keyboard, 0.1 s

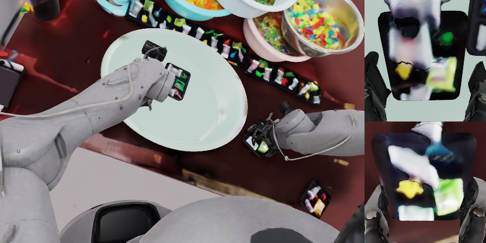R 560 818 212, 15 98 14, 73 -1 -68, 93. L 156 834 356, 11 94 32, 95 0 -32, 101. Camera 858, 31 91 28, 95 -33 0

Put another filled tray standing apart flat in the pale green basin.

R> a1 r24 w1 q2 x15 L> r13 w1
